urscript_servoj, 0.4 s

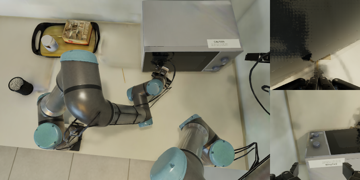R joints 45 -126 111 -96 -70 -41, 379 -462 428, 48 0 -88, 0 100 0, 88. L joints 18 -53 112 -176 -63 138, 440 -149 19, 55 -25 -79, -41 -91 0, 3. Camera 11 9 1012, 30 1 -95, 9 -100 1
servoj([0.7849, -2.1994, 1.9343, -1.6735, -1.2214, -0.7225]) # right
rq_move(0) # right
servoj([0.3101, -0.9213, 1.9535, -3.0730, -1.0997, 2.4129]) # left
rq_move(246) # left

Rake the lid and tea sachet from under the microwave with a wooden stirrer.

servoj([0.3629, -0.9140, 2.0085, -3.2849, -1.3435, 2.8383]) # left
rq_move(255) # left
